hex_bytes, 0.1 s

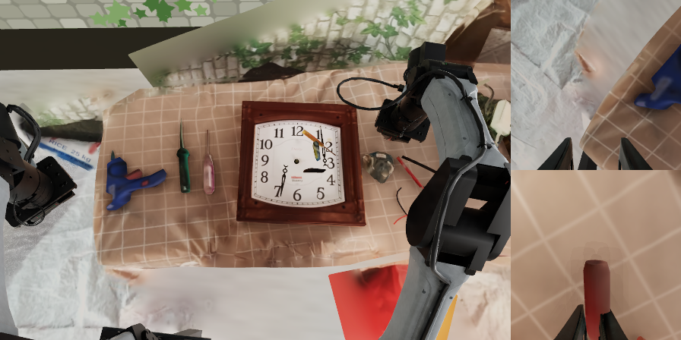R 315 669 373, 7 99 14, 92 -1 -40, 12. L -358 554 175, -23 97 11, 71 8 70, 31. Camera 702, 0 92 39, 100 0 0

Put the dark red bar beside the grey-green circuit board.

800800800800800800FFF8097DF7F38027FC7F1AD2
